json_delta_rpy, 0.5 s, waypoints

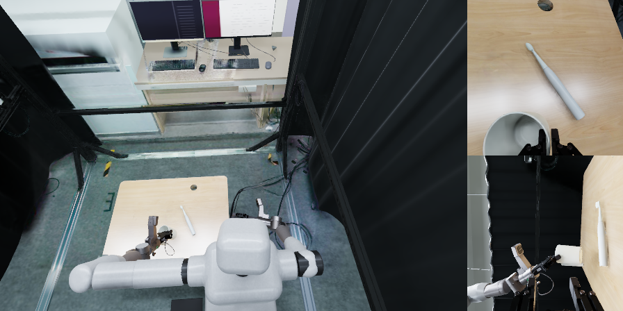R 346 14 152, 21 97 13, 1 13 -99, 43. L 278 393 147, 60 -29 -74, -15 -96 25, 6. Camera -128 26 1499, 56 -2 -83, -6 -100 -1

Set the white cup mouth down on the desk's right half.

{"right": {"position": {"x": -23.9, "y": 8.4, "z": -18.4}, "rotation": {"roll": 1.8, "pitch": -3.5, "yaw": -4.5}, "grip": 0.60}, "left": {"position": {"x": 32.5, "y": -95.1, "z": 39.0}, "rotation": {"roll": -30.4, "pitch": -2.1, "yaw": 11.5}, "grip": 0.00}}
